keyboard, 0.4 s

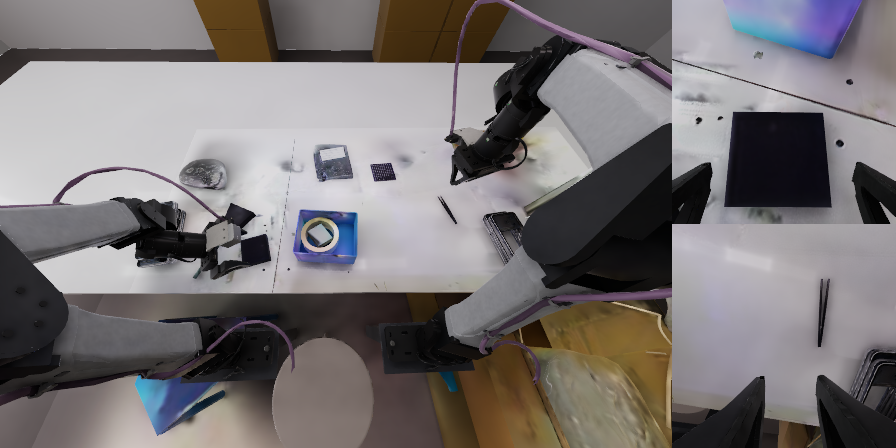R 318 378 314, 2 100 3, 96 -3 29, 31. L -239 498 171, 67 72 19, 29 -2 -96, 89. Camera 550, 2 90 44, 100 -2 0

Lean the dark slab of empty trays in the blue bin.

R> d44 f17 w11 k1 e2 x1 L> x1
